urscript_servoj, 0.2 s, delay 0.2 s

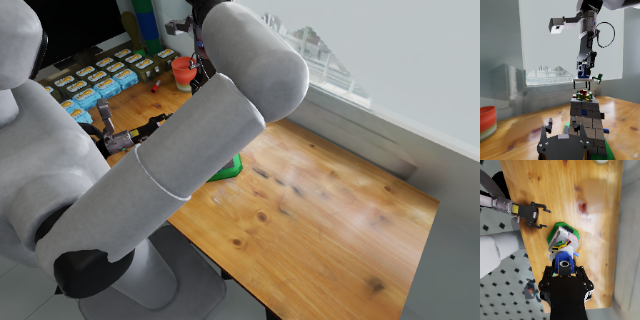R joints 120 14 -106 -81 55 64 67, 406 19 294, -1 14 -99, 100 -7 -2, 42. L joints -15 67 83 -123 -20 -34 57, 345 142 157, 93 -35 9, -35 -94 0, 51. Camera 49 -447 735, 45 43 -78, 69 -73 0
servoj([2.1018, 0.2454, -1.8562, -1.4075, 0.9642, 1.1128, 1.1727]) # right
rq_move(103) # right
servoj([-0.2599, 1.1771, 1.4564, -2.1551, -0.3475, -0.5883, 0.9912]) # left
rq_move(69) # left

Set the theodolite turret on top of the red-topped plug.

servoj([2.1290, 0.2339, -1.8984, -1.4189, 1.0246, 1.0960, 1.1202]) # right
rq_move(255) # right
rq_move(67) # left
